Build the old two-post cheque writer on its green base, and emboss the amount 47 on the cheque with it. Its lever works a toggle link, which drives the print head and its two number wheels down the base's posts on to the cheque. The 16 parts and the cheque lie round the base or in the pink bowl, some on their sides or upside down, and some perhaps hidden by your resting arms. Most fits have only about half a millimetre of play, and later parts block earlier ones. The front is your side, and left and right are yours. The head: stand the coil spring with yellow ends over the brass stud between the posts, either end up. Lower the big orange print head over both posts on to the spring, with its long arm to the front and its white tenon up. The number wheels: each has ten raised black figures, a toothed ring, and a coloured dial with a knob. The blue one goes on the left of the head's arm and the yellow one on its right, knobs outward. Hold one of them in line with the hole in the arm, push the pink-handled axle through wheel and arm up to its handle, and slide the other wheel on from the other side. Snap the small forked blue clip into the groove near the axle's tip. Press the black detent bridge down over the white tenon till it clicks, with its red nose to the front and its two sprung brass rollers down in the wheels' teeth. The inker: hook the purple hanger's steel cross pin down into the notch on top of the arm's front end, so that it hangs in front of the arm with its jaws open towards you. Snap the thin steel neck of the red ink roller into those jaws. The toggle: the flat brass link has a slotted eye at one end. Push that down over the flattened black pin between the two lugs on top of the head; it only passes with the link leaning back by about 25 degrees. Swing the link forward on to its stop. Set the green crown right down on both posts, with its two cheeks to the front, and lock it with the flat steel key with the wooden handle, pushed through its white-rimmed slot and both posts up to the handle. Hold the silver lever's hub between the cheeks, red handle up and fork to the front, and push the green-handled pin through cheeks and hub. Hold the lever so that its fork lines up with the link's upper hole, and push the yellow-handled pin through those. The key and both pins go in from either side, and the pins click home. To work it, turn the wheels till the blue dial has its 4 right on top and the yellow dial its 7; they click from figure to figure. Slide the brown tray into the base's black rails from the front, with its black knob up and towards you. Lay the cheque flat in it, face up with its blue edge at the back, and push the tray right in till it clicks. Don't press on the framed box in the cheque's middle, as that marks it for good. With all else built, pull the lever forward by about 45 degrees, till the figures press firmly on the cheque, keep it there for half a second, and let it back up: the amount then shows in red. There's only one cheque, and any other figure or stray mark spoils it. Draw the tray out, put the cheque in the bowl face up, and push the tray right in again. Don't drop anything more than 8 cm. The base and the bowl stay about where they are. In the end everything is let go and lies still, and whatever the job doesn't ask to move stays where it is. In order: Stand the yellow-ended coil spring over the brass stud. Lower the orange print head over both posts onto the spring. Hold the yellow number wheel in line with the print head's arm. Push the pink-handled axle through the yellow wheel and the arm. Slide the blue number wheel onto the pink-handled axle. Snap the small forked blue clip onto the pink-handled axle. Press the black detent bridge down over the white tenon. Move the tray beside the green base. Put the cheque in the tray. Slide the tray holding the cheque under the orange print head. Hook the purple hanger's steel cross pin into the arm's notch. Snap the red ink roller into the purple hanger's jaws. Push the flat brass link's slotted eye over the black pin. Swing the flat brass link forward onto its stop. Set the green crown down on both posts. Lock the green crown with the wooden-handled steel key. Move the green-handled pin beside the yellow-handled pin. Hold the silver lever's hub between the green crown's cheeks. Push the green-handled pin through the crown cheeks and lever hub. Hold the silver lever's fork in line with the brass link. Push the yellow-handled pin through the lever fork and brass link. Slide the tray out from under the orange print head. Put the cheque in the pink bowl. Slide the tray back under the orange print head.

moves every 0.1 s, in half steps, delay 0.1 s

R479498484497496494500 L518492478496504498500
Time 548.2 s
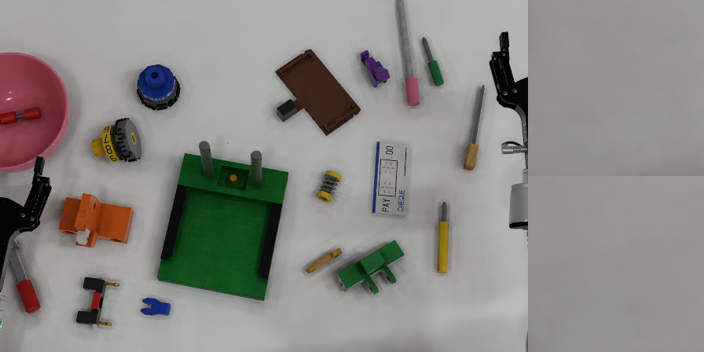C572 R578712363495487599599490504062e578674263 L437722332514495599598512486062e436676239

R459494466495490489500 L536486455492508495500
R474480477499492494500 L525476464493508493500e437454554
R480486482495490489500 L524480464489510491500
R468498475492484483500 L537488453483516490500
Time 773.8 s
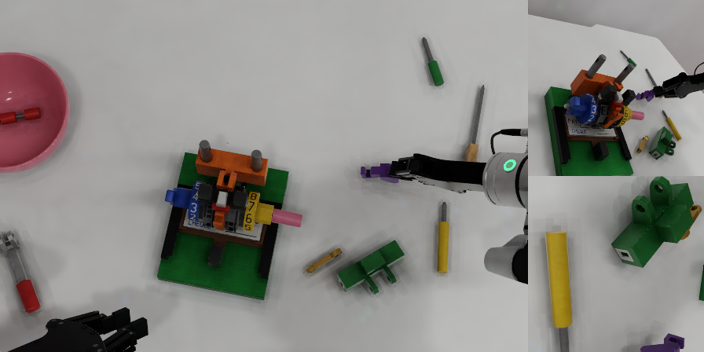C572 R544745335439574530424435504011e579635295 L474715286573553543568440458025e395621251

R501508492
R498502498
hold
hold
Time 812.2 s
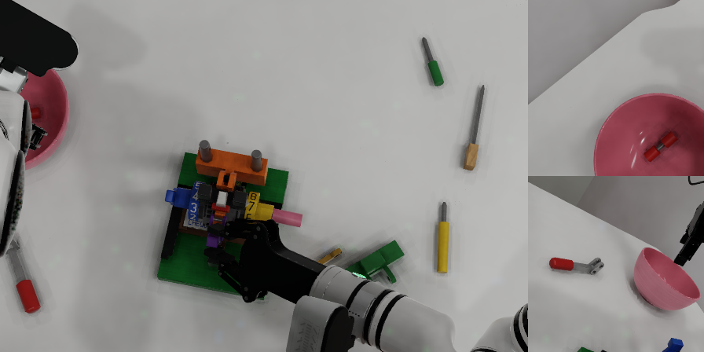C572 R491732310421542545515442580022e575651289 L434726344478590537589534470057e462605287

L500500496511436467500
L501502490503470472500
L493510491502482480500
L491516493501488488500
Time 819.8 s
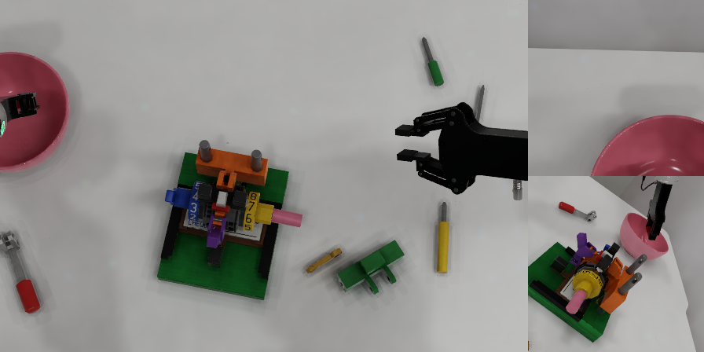C572 R541714333420553529488440579022e592623294 L429735353488588547598503519047e445616288

L483398510
L491436509
L495476510
hold
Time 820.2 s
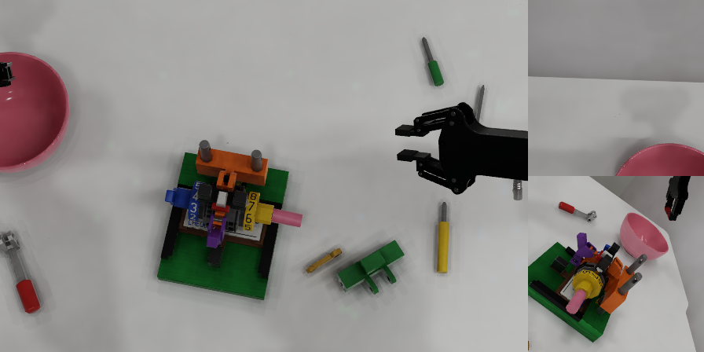C572 R541714333420553529488440579022e592623294 L427720354488587548598503519047e443603286

L498496502
L498496504
L498496504
L498496504
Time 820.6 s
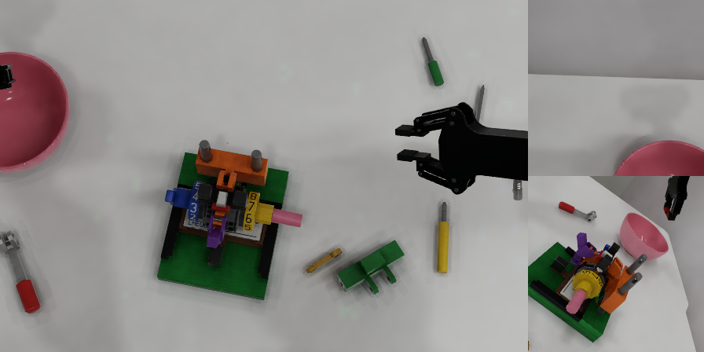C572 R541714333420553529488440579022e592623294 L427721354488587548598503519047e443603286

L498496504
L497496506
L497496506
L497496506
L498496504
L498496504
L498496504
L498496504
L498496504
L498496504
L498496504
L498496504
hold
L498498498e500498500
L493496489e492490497
L490492475500496498490e483482492
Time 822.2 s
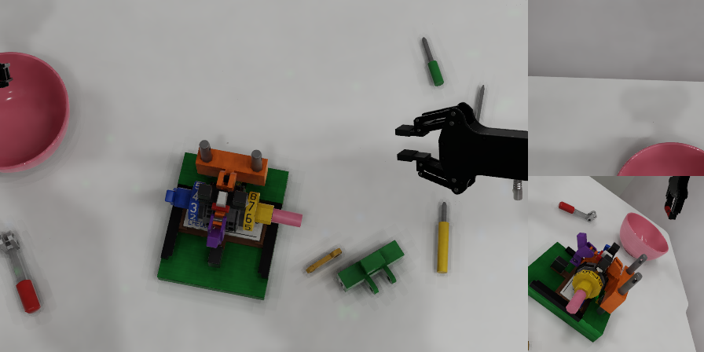C572 R541714333420553529488440579022e592623294 L426720354488587548598503519047e443602286

L487486463e473472487
L492480455502498496490e466464481
L501474450507496493490e456460476
L509468445507500493490e455458470
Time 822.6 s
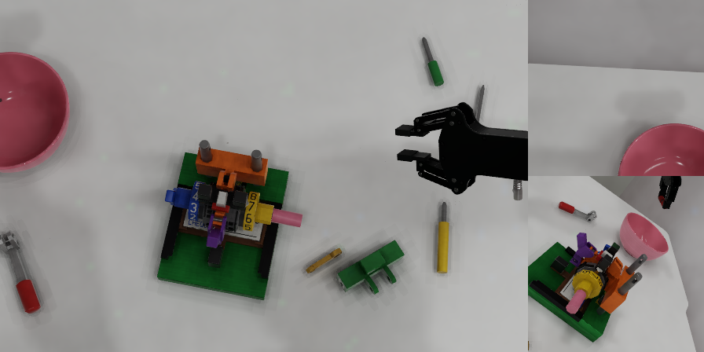C572 R541714333420553529488440579022e592623294 L425717345489587549598501521047e437596283

L524462442507504491490e455456466
L535454445509504489490e456456460
L547448448511506487490e458458458
L552442457513506485490e462462456
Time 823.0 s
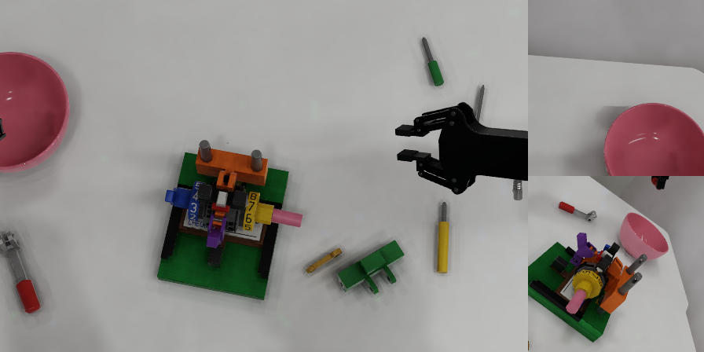C572 R541714333420553529488440579022e592623294 L431709333497584554598492518047e428587276

L556438461513506487490e466466457
L553440467513506489490e470470457
L547446474511504489490e475478464
L534458481509504491490e483484472
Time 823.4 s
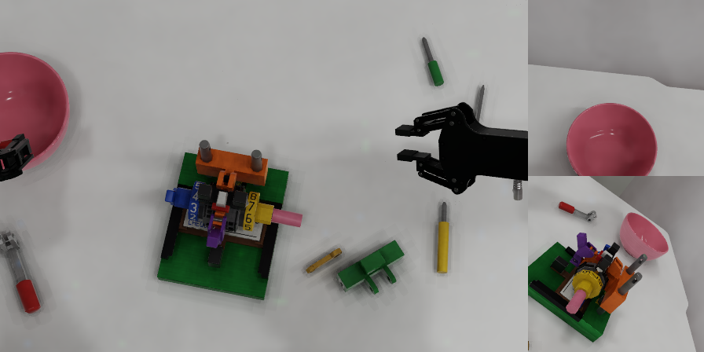C572 R541714333420553529488440579022e592623294 L442698325507579561598482512047e422581267

L519474490507502495490e490490483
L508490497e497496494
hold
hold
